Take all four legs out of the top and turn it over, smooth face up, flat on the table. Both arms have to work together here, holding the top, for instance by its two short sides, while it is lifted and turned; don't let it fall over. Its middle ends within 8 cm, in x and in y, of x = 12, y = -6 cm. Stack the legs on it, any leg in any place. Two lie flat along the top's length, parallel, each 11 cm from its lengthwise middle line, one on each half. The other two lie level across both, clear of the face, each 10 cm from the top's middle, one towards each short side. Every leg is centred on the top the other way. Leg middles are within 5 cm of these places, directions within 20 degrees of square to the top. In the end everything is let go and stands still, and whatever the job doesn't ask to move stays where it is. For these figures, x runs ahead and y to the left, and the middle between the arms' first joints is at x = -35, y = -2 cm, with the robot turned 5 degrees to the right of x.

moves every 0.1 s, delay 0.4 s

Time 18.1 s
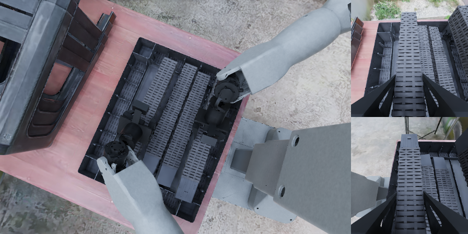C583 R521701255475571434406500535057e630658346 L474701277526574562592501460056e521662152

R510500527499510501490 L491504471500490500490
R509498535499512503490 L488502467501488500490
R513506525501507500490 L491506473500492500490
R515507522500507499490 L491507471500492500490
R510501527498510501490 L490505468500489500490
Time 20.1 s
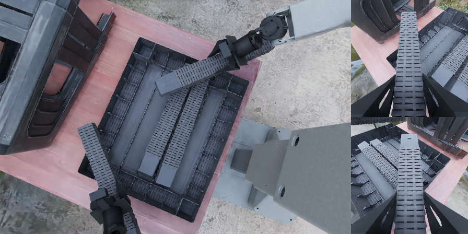C583 R529702320428564473462496592057e672637346 L445701219467568566591505540056e552663121

R489500528499513502490 L493503480501488501490
R483497528499513503490 L497505483501488500490
R480497531500515503490 L495504482502486500490
R481497528500513503490 L496504485502488500490
R480497524499513503490e483528478 L498505487501489499490
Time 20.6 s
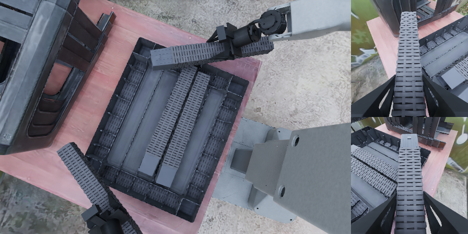C583 R526704335422562492487497599057e673645337 L439700206450566556578505562056e561667123

R476498527499515502490e477532475 L496503486501486500490
R478497525500513503490 L495501486501487501490
R474495521500512504490 L499504492502488500490
R471497523500515503490 L499504493502487500490e514510520
R473497520499513503490 L497502492501488501490e510507516
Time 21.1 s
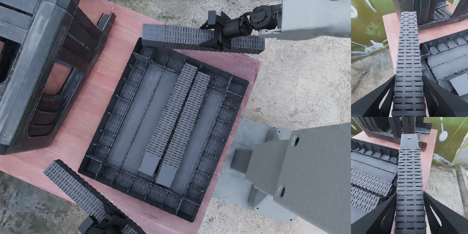C583 R517704348422561510511498599057e666655329 L436701197438565545562504579056e568672130

R474506514498510501490 L500514496501491498490
R476516514498510499490 L499523493499490497490
R483526513498508497490 L499533494498493495490
R491534505497504495490 L503540500498498493490
R496535501497501494490 L500536500497499494490
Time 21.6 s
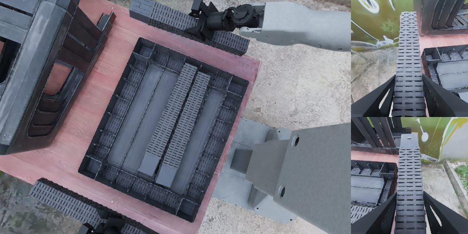C583 R507703357423559525530499595057e655667320 L434702195430563535546502589056e573676139

R498520503499501496490 L497519497497499497490
R497514503500501498490 L497515497498499498490e492497494
R495512502500500499490 L498516499e492497492
R496515502 L499517498498501498490
R498514503500500499490 L498515495498500498490
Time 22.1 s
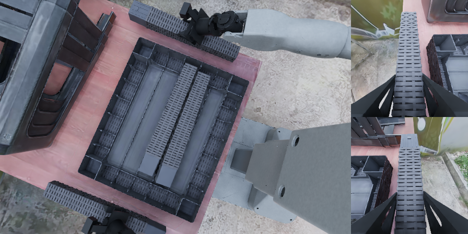C583 R503721359432567528538500593057e645672317 L435719193435571527539500592056e574678145

R499511501500500499490 L498510497
R497507501 L497507498499500500490
R497505502500500499490 L499508499
R497505502 L499508499498500499490
R498507501 L499507499e495497493
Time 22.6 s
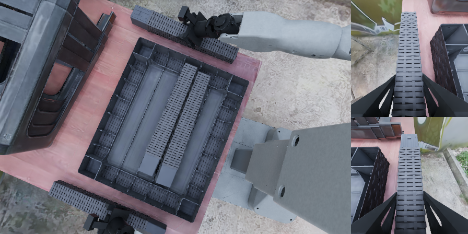C583 R503727361433569527539501592057e642673317 L434726193437574526538500592056e571678144

R499509501500500499490 L499507499e494497492
R499506501e498499504 L498504496
R499503501e498499504 L498502494
R500503500 L499501496
R501503501 L499502497
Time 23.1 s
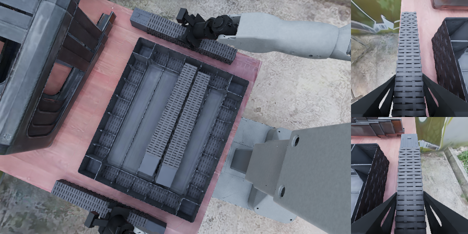C583 R501728361433569527538501592057e641673317 L435730195439575526539499592056e570678144

R501503501 L499502496
R501503500 L499501497
R501503500 L499500498
R501503500
R501502501
R501502500
R501502500
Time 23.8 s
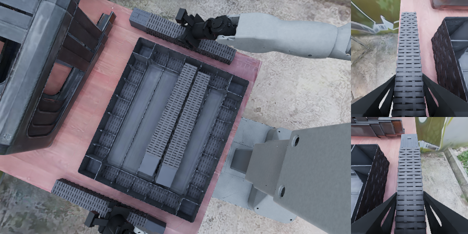C583 R501728360433569527538501592057e641673318 L434730194439575526539500592056e569677142

R501502500
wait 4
R500501500500500499522 L501500500500500500523
R500500500500501499522 L500500500500500500523
R500500500500500500517 L501501500500500499518
R498495500 L502501502
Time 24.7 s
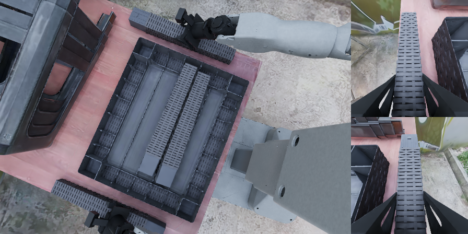C583 R500728361433569527538501592057e640673318 L434730194438574526539501592056e569677142

R498496500 L501500502
R499497500
R499498500
R499486500 L500486501501500501500
R500473500501500502500 L500470501
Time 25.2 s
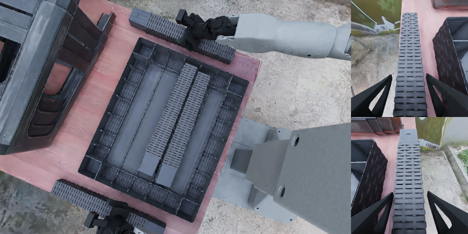C583 R501731361434570527539500592077e640673318 L434730193438574525539501592077e569677142

R501462496502500504500 L502459504502502505500
R506460498503500505500 L504458506502503507500
R516474486502498502500 L508475508502505504500
R524485477502496500500 L510492511501507501500e498491479
R521495482502497498500 L508500507500505500500e495491480
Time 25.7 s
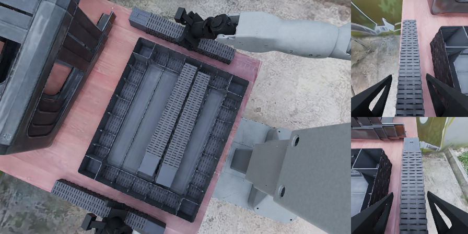C583 R500723360432568527538500593077e642673318 L433722194437573526539501592077e569677141

R522501482501498497500 L506499505499505500500
R524502478502497496500 L503496505499504501500
R527502476502496496500e527486504 L505496509500505501500
R529504472501495496500e529483505 L508498514501507501500
R530505474501496496500 L508500514500507501500e493491485
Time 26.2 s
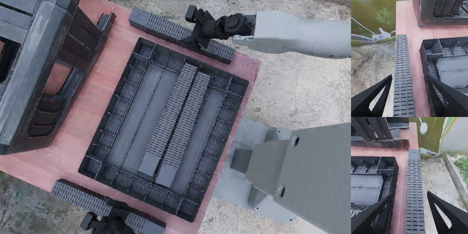C583 R508712353430565528535498594077e653669317 L435712198435569533547501588077e569674134

R527504476502497496500 L507501511499507500500e491491484
R526509474502496496500 L505499510500507500500
R526512473502495496500 L503496511500507501500
R525513478502496496500 L504498513500507501500
R512522490501498497500 L507500515500507501500
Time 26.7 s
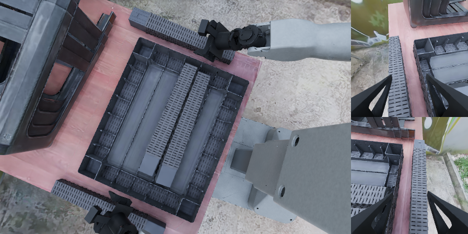C583 R519712342432568526530494595077e663664317 L440712204439568540555501583077e567672130

R498531501e492504505 L507500515500508501500e488491488
R493527505e488506505 L506499512500507500500e488491488
R488511503 L504498511500507501500
R485500495 L504497513500508502500
R478495502 L509499520500510501500
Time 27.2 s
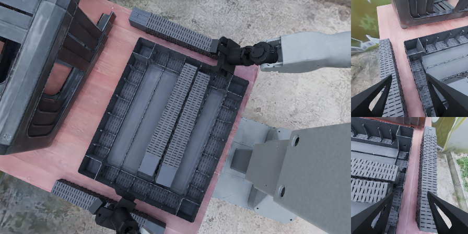C583 R529720331434572523524491597077e671660315 L442711211444568547565501576077e564669126

R477498507 L510500520500511500500
R481497509 L507498519500510501500
R487500508 L505497518500510501500
R493497504 L506498518500510501500
R497494502 L507499518500510501500
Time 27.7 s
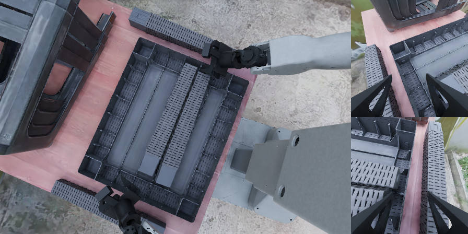C583 R522725332434572523523490597077e665663316 L447711220452567556576500565077e558666123

R502481497 L507499518500510501500
R506471494 L507499519500510501500
R502476488500493501500e509485522 L507498519500510501500
R502494480499485500500e505478537 L507498519500510501500
R501502481500480499500 L506498519500510501500
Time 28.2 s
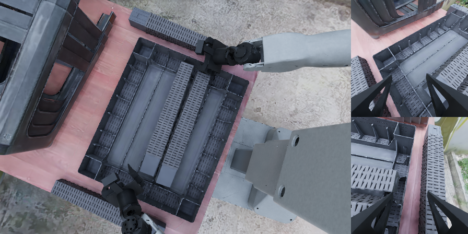C583 R519723334435572523523489597077e661664319 L452711231463566565588501548077e551664122

R500500487501480500500 L506499519500510501500
R498498486501481500500 L506498519501510501500
R498499486502481500500 L507498519501510501500
R496497485502481501500 L507499520500509501500
R495496486501482501500 L508499520500510501500
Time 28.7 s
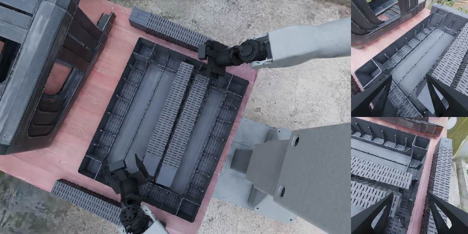C583 R518715324430571505500493600077e662657331 L457710241475566571595502531077e545663124

R495497487501482501500 L508498521501510501500
R495497487501481501500 L507498521501510501500
R495496487502481501500 L507498521501510500500
R494496488502482501500 L508498522500510500500
R493495487501482501500 L507497522500510501500
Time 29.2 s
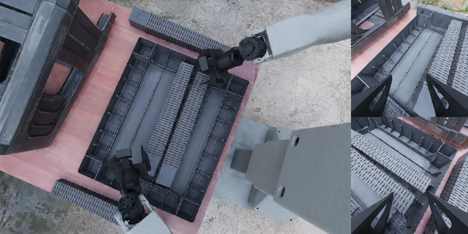C583 R518715313432570481467493594077e657648345 L461710250488566575599503514077e538662128

R494496486501482501500 L508497522501510501500
R493496486501482502500 L507498521501510501500
R493496486501482502500 L508500521501510501500
R493496486501482502500 L508501522501510501500
R493495486501482502500 L508500522501510501500
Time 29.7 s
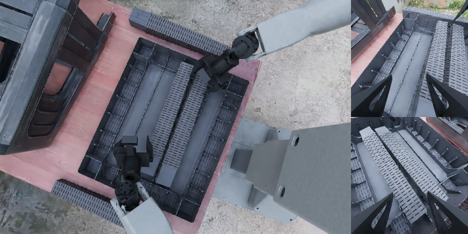C583 R517715303442570459437493577077e649644354 L466710260501565576600503496077e532662134

R493496494501490501500 L505499514500506500500
R492496495500491501500 L504500512500505500500
R496499490500489501500 L506504511500506500500
R496499490500489501500 L505506511500506501500
R494497494500494501500 L503503508501504500500
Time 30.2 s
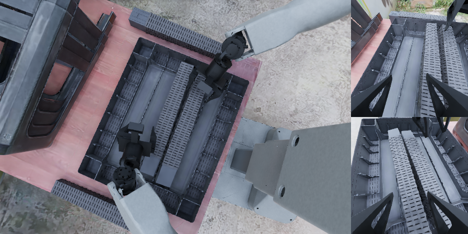C583 R517714295455569444418492556077e640645358 L470711269512565575598504481077e527662141

R495500496500495501500 L504501508501504500500
R498504496500495501500 L504503507500504500500
R499506495500495500500 L504503507500504500500
R498504494500495500500 L504502508500504500500
R496504494500495501500 L504503508500504500500
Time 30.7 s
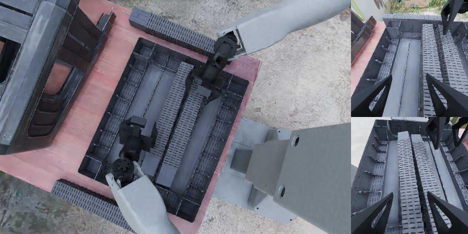C583 R515713291463569438410491543077e635646358 L471712273518564574596504473077e524662145

R496503496500496501500 L503502507500503500500
R497502498 L502501504
L502501502
L502502500
L502502500
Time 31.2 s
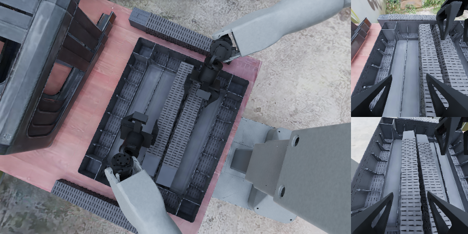C583 R515716289469569435407491535077e632648358 L473713276523565573594504467077e522662148

hold
hold
hold
hold
hold
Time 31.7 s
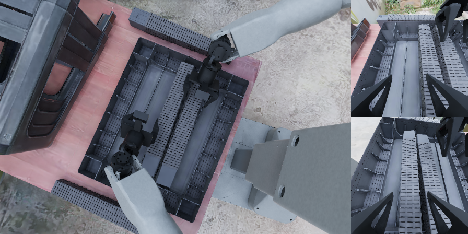C583 R515716289469569435407491534077e631648357 L473713277523565573594504466077e522662149

R501504501501500503490
R502509501502499506490
R502519502502500503495
R502527503
R496520487
R490507470
R489499468
R486495467
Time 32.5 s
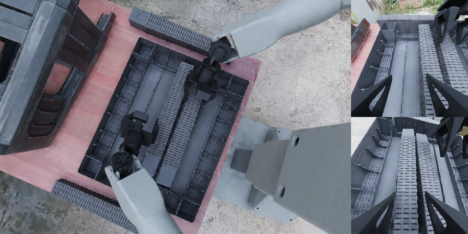C583 R514721290466569436407485533067e630650356 L473714277523565573594504466077e522662149

R487498472
R487498475
R492498483
R494498486
R495500489
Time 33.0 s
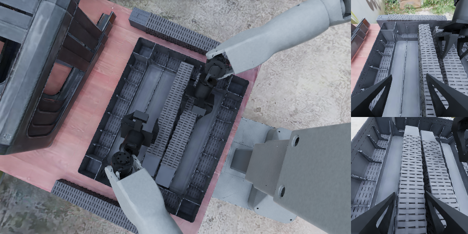C583 R510725277467570436407487533067e627657349 L473714277523565573594504466077e522662149

R494500489
R494499488
R495499490
R496500493
R496500494
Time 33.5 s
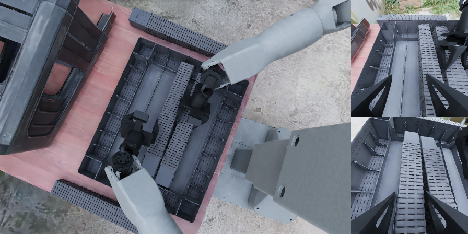C583 R508724269467569436407486533067e623661345 L473714277523565573594504466077e522662149

R497500494
R497500493
R497500496
R498500499
hold
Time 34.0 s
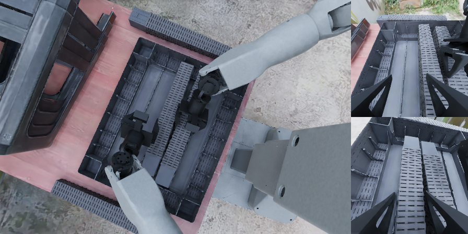C583 R506724264467569435407486533067e621663343 L473714277523565573594504466077e522662149

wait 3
R499501501499501496500
R499501502497502492500
R498502500496503491500
R498502497496503491500
R499501497497501494500
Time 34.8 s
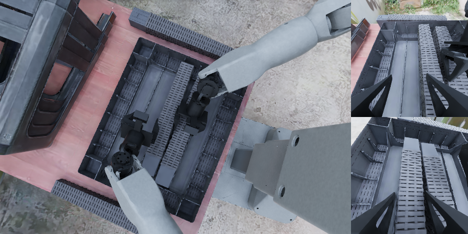C583 R506725264468570436407487534067e620664342 L473714277523565573594504466077e522662149

R498499498
R499498499
R500498498
R500498498
R500498498
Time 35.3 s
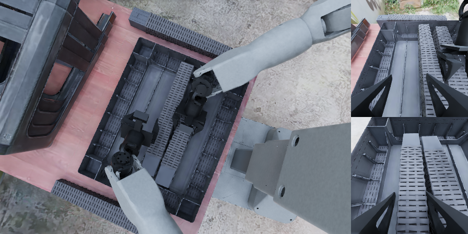C583 R506727263475571434407500536067e618665340 L473714277523565573594504466077e522662149

hold
hold
R498499500500500500473
R497500501500500500473
R498500500500500500484
R499500500500500501484
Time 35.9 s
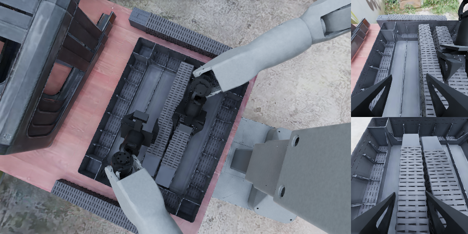C583 R506726263475570434407501536067e617665340 L473714277523565573594504466077e522662149

R501488499500500501484
R504477498
R510469496
R515465494498500502490
R517471494
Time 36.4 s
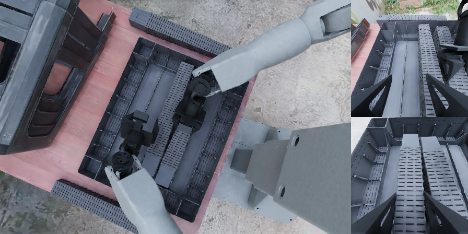C583 R505726263475571434407501537057e618664341 L473714277523565573594504466077e522662149

R522476497 L514502503501500499500
R525476501498500500490 L529506506501500498500
R523476502 L534507506500500497500
R522485515 L538512504500501495500
R524492525 L536511505500501496500
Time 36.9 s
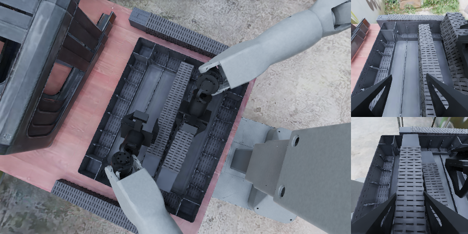C583 R510711261473570433407500537057e622660345 L473713277523564573594505466077e523663149

R522496527 L529508505500500497500
R521500530 L519516504
R521500530 L509525503
R521499529e522476515 L504529502
R516501522e516483510 L503521500
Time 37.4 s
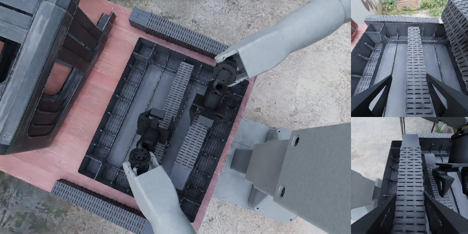C583 R520703270473568432407500538057e632653352 L490717280528563573594500465077e528666148

R514502517 L502508501
R513500513 L500501500
R512500513
R510501515
R508500511
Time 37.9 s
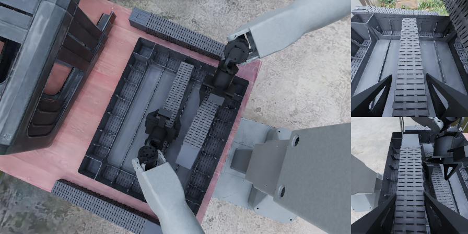C583 R527703282472569433408500538057e640643359 L492727281528563573594498465077e531668150

R506500508
R506499507
R505499507
R505499507
R504499507
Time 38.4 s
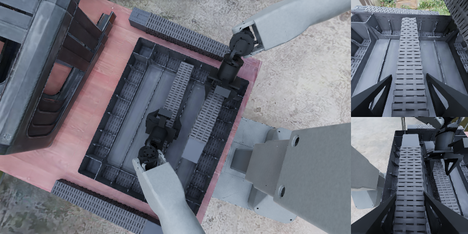C583 R531703287473568432407500538057e643638362 L492727281528563573594499465077e531668150

R503499504
R502500502
hold
hold
hold
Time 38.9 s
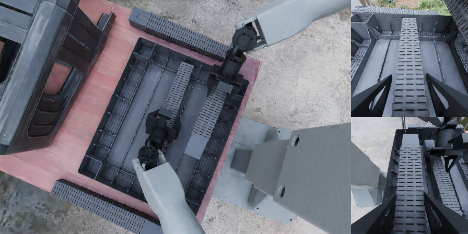C583 R532703290473568432407500538057e644635364 L492727281528563573594499465077e531668150

hold
L501500500500500500462
L501500500500500500462
L501501500500500500476
L499501500500500500485
L499500500500500500485
L500500500500500500485
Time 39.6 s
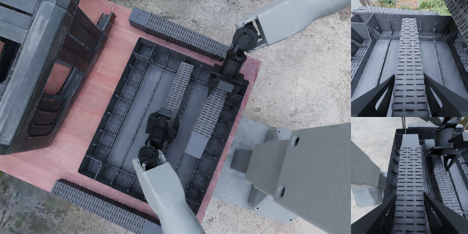C583 R533704291473568432407500538057e645634364 L493727281528562573594499465056e531668150

L499500500
L499500500
L499489500
L499479500
L500465501499500501490
L500456500498500501490
L499448501498500502490
L495443503498500503490
L495461503
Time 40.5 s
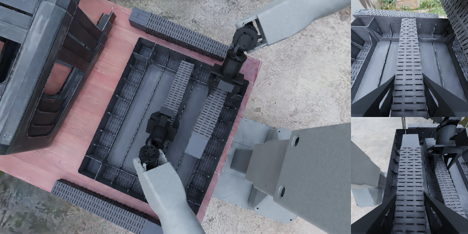C583 R533703291473568432407500537057e645634364 L494722281528564572594498465056e531667149

L496482502
L498497500
hold
hold
hold
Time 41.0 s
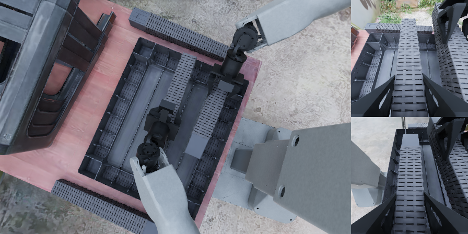C583 R533703291473568432407500537057e645634364 L493702282525567570594501465056e527664145

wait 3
R505499514499505501490 L493499488500496500490
R509498529499510502490 L484499475500491500490
R516503536500511500490 L479500465500489501490
R517507524501506498490 L486505474499493501490
R512506508 L497505488
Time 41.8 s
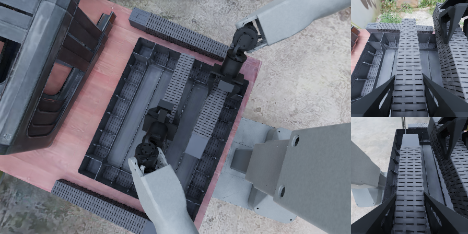C583 R532702291469566432408499540057e646631365 L493702281525566570594500466056e527663144

R508503512499505500490 L494500488501495500490
R507499524499510501490 L485496479502491500490
R511502532501511500490 L478497469502489501490
R516507520501505498490 L487504474499493501490
R511506507 L497506488499497500490
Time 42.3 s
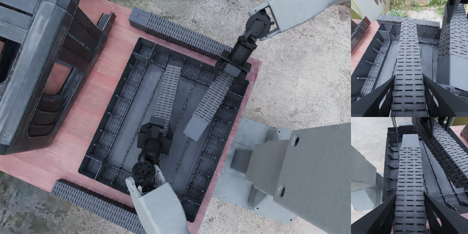C583 R536702302460565436415498552057e651619370 L487703270516566573598500478056e531662134

R506503511499505500490 L495500487501495500490
R503499523499511502490 L486495480502491500490
R506501530501512501490 L478497469501488501490
R512506518501506498490e494475509 L486504474499493501490
R509506515500506498490 L489505476499493500490
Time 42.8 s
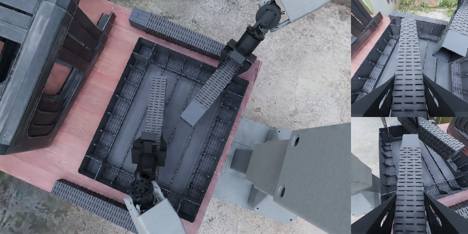C583 R538702312451564441422498563057e652607374 L480702260507565575600501491056e536660127

R504503518499510500490 L486500475501490500490e517500488
R504502523500511501490 L480497470502488501490e520500486
R505503516501505500490 L489502479500492500490
R502503514500505500490 L492505479500493499490
R499502516499510501490 L486501474501490500490
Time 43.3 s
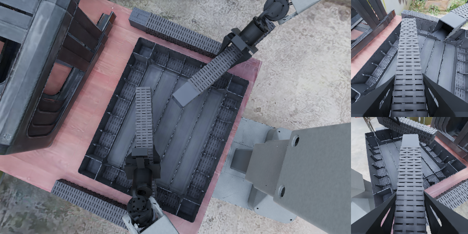C583 R538701323438562452437497577057e649596378 L471700248493564577600502508056e542659120

R496501521500512501490 L479498470501487502490
R494501522500511501490e502499500 L480501468500487501490
R491500521500512502490e508506497 L482503468501487500490
R486497521500514503490e510510496 L484504472501488500490
R479496524499516504490 L483503472501487501490
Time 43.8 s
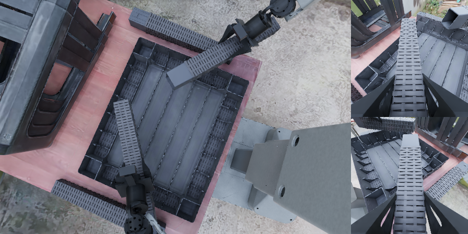C583 R538701333430561463451496587057e643588381 L462700235477562575596503526056e549658116

R476495524499517505490 L482503471501486501490
R481496518500513504490 L483502474501488501490
R485501514500512502490 L485503476501488500490
R481501516499514502490 L482502473501485500490
R481498514499512503490 L485502478501488500490e515510508
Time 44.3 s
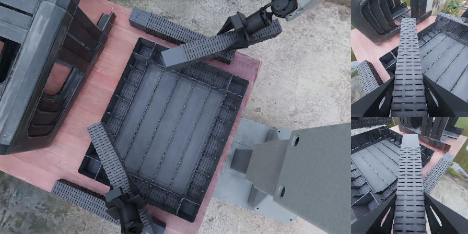C583 R535702340423559476468497595057e645589381 L453700221461561569589504546056e556658112

R479498512499512503490 L486503480501487500490e516512512
R485499509500508502490 L492503489501492500490
R478497512499511504490 L488501484502489501490
R484499508499508502490 L491500488501493500490
R478498511499511503490 L485500482500488501490
